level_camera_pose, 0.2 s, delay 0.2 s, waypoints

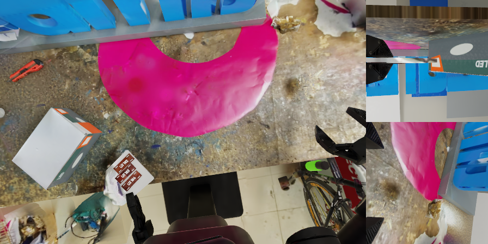R 403 693 28, -41 58 70, 87 0 50, 103. L -235 777 -259, -33 -1 94, 3 -100 0, 7. Camera 852, -6 100 1, 100 6 0
R601673257459558570587500550103 L441694185467499594503400500007

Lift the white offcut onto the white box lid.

L418673191448500585500400500000
